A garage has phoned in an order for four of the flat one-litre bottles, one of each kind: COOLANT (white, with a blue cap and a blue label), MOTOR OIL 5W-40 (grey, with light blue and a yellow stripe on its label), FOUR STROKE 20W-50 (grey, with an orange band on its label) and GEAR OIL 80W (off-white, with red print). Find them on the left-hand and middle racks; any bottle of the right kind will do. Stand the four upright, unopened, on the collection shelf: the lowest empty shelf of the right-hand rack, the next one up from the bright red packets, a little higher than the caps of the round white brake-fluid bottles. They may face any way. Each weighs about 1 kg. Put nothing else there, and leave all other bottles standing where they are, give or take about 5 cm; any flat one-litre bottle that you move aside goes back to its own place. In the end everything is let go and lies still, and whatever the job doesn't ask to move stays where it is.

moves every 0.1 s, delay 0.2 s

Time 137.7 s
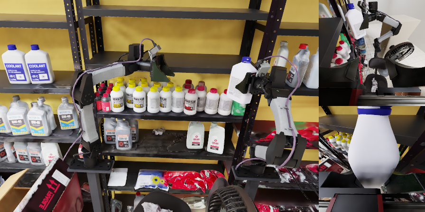C529 R607608505460505591591506540059 L519597500595502469469497405088

R535478498506516498490
R535475498507515497490
R536474498507514496490
R537473500507514495490
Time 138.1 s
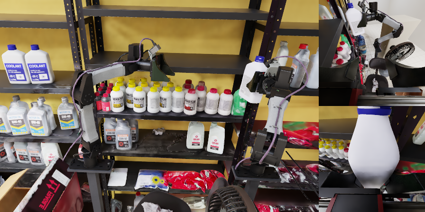C529 R622606506483504598598507517059 L519596500595502469469499405088

R538473502508512494490
R538471504509510493490
R541470505509509492490
R541469506509507491490
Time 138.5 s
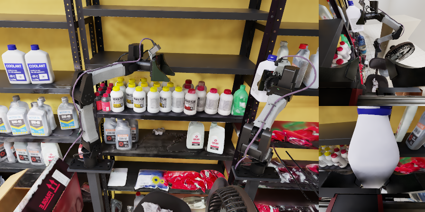C529 R636604505503503600600506497059 L519596500595502469469499405088

R539468508509504491490
R537467508509502490490
R520466506509498489490
R517466507508496488490
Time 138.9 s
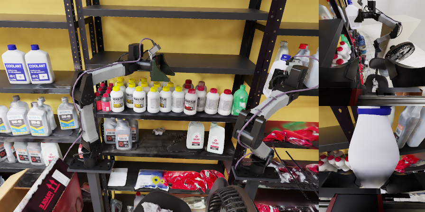C529 R652604507516502599598508484059 L519596500595502469469499405088

R514467507508495489490
R516469508507495490490
R512473505506497491490
R510476504505497492490
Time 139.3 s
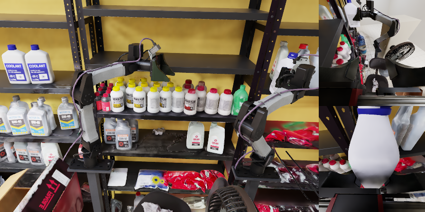C529 R661602510517498599598506484059 L519596500595502469469499405088

R508477503505497492490 L501502501
R508477504505497492490 L501502500
R509478503505497492490 L501502501
R508479503504498493490 L501502500
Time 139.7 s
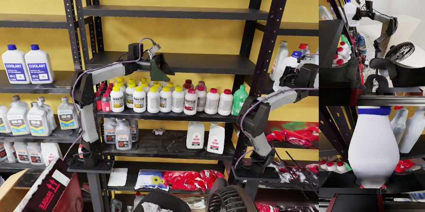C529 R665600511515496599599505485059 L519596500595502469469499405088

R507479502504498493490 L500502500
R507479502504498494490
R507480502503498494490
R505482502503499494490
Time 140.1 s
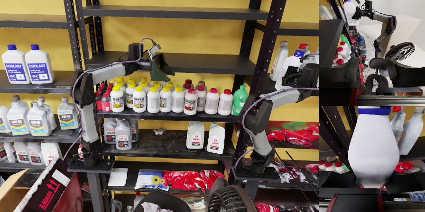C529 R668600512514495599599504486059 L519596500595502469469499405088

R502483501503500495490
R501485500503500495490
R501486500502500495490
R501486500502500496490
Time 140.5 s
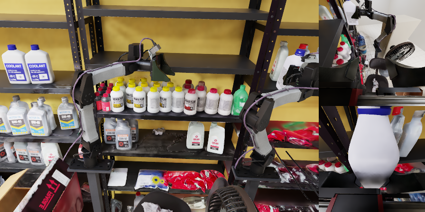C529 R669598512512493599599503488059 L519596500595502469469499405088

R501487500502500496490
R501488500502501496490
R502492500501501497490
R502495500
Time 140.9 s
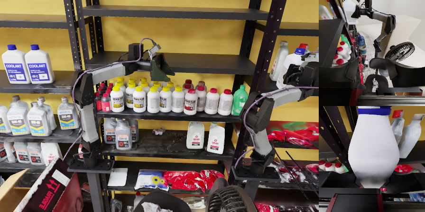C529 R669597512512492599599502488059 L519596500595502469469499405088

R502497501
R502499500
hold
hold
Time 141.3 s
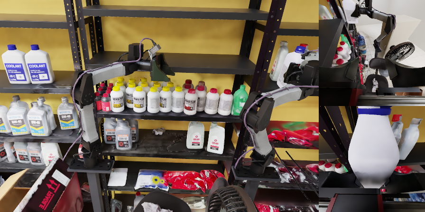C529 R669595512512491599599500488059 L519596500595502469469499405088

R502498510
R503496519501501498490
R506494527502501497490
R506494531502502497490
R508492531503503496490
